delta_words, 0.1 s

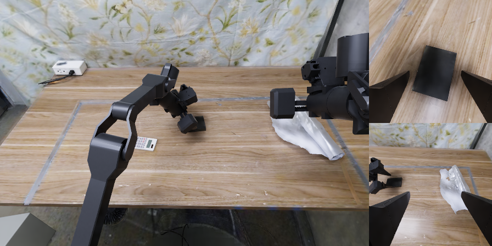R 264 351 387, -1 65 76, 100 -1 2, 86. L 4 594 573, 50 84 21, 38 0 -92, 86. Camera 635, -2 73 68, 100 3 0

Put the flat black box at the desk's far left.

R right 0 L right 3 down 12 away 3 tipaway 0
